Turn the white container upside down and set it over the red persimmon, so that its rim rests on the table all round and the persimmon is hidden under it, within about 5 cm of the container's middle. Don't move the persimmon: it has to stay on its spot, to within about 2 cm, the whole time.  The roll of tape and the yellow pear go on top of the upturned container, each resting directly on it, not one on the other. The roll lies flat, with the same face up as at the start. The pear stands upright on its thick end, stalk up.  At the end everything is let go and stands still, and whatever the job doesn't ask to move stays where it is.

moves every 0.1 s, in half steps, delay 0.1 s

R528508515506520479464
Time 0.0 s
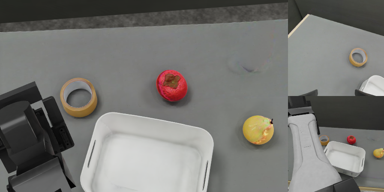C563 R449681322466564569590500544074

R559514531513542455464
R560530537515552437477
R554546538514554427500
R550558536511556421509
R551556532513556419500
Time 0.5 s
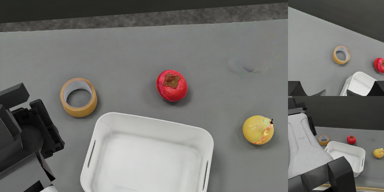C563 R454686327497565576592472527039

R553550530515558417500
R554542524517556417500
R543542531519552422500
R532544536520546426500
R544558521511534441500
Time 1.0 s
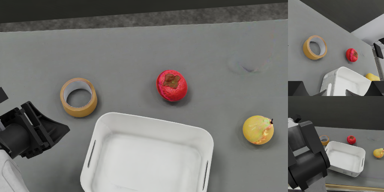C563 R459700335549549572571430499037

R558572503501522454500
R553546490499512472500
R539524492500508482500
R518510500503506490500
R510508501503502492500
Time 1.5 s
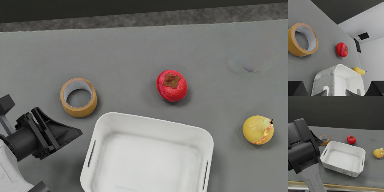C563 R465709336565536567555417491037

R508510499499502492500
R508512497499502492500
R511512495497502492500
R509512495497502494500
R506508497
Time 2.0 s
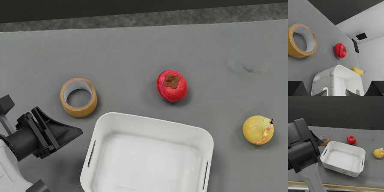C563 R465709337567533567552415490037

R504504498
R504500498
R502500498
hold
hold
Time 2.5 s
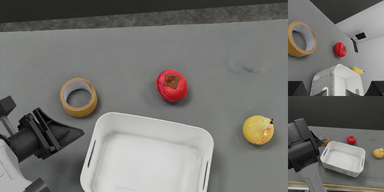C563 R466710336567533566552415490037

hold
hold
hold
R502508504504496504500
R503518508507494507500
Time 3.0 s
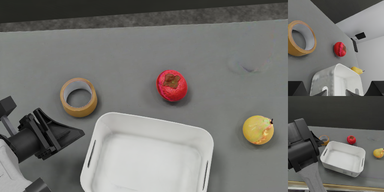C563 R466710336568533566551415490037

R518528498506494505500
R529520491505494507500
R531506495507496509500
R526496505509496511500
R526482503505496507500
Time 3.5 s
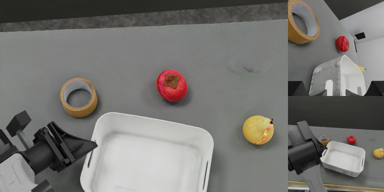C563 R474719332568532566548413493037

R531474493498496502500
R533446490494496497500
R531422491492496497500
R539392494493498493500
R547374493493500491500
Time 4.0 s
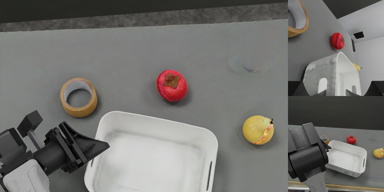C563 R481713330569532565546411495037

R557366496491502487500
R563364497492502485500
R571372496492502485500
R577376495494500483500
R583384495496498485500
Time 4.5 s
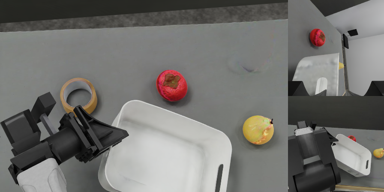C563 R494693329574530560540408497037

R585390500497494488500
R594408487501498492500
R604426474505504494500
R569450480
R531468493
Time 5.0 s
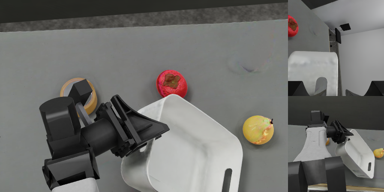C563 R514677324580526554534406494037

R501478506500490498500
R493482509504490500500
R493482507506492501500
R493482505506494503500
R496484502506496503500
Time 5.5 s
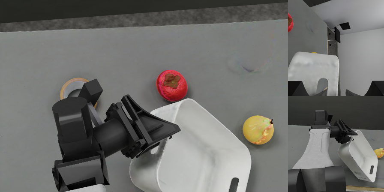C563 R517676324580526555533406497038

R496488502506498501500
R498490502
R498494502
hold
hold
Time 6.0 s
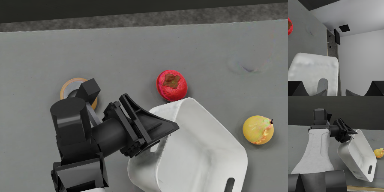C563 R516674324578525557533406495038

hold
R508504487500512500500
R513508475500524500500
R514506483500528500500
R513504495496530500500
R510506499494522497500
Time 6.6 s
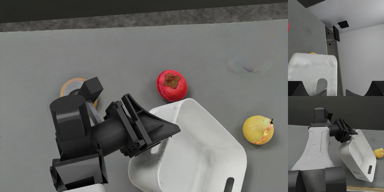C563 R517674323582525552534406491038

R509506495494516497500
R510506487494512497500
R509506489494510497500
R509506491494508497500
R509506493493508495500
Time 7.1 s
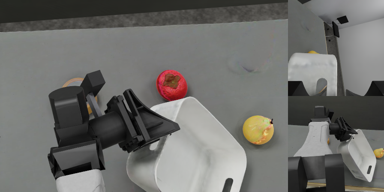C563 R517674324584525548534407488038

R507506495494506497500
R506506497494504497500
R504504496
R504502498
hold
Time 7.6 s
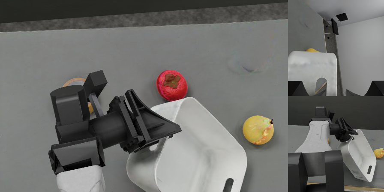C563 R518674323586525545532406490038

hold
hold
hold
R498502500500498500462
R498502500500500500462
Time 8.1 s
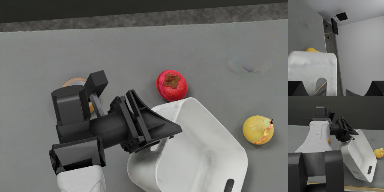C563 R518674323586525544532406490031

R500500500500500500475
R500502500500500500484
R500500500500500500484
R500500500500500500484
R496496496500498518490
R493494491500498534490
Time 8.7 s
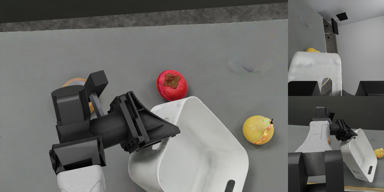C563 R518675323586525544533406490017

R497460510522502553490
R501432526545506565490
R509424541560512571490
R513430548566512574490
R516450554564512574490
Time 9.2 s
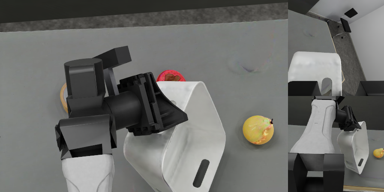C563 R521662327578541547558425469017

R516466558562510575490
R517476566562512577490
R514478572563512582490
R513478578565514584490
R513478582567516588490
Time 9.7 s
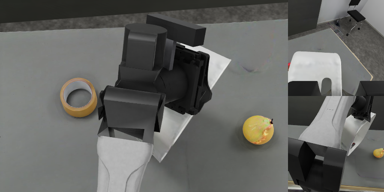C563 R531656335566554552573469440017

R515478594573512585490
R518476609581510584490
R518502605582508578490
R521516603584506574490
R514540592582504562490
